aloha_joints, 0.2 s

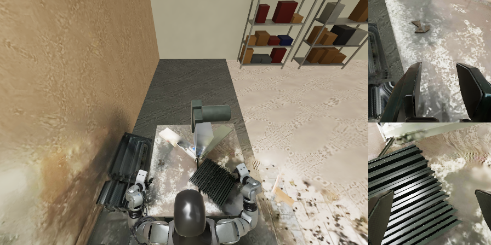R joints -29 -46 -30 -22 -11 76 79, 306 -276 177, 73 30 -61, 38 -93 -1, 82. L joints -25 50 31 -33 -6 90 -62, 288 254 158, 72 -31 -62, -36 -93 5, 36. Camera -53 14 1055, 66 1 -75, -1 -100 -3
[-0.438, 0.879, 0.545, -0.572, -0.104, 1.571, -1.085, 0.44, -0.514, -0.796, -0.522, -0.380, -0.184, 1.331, 1.374, 1.00]

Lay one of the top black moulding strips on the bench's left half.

[-0.456, 0.951, 0.522, -0.565, -0.918, 1.606, -0.290, 0.30, -0.514, -0.796, -0.522, -0.380, -0.184, 1.331, 1.374, 1.00]
